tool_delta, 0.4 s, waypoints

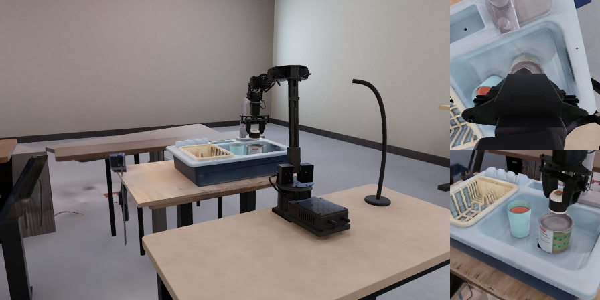R 105 213 1189, 0 100 2, 100 0 9, 33. Camera 326, 0 23 97, 100 0 0

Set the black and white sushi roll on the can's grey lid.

R503500507501498500494
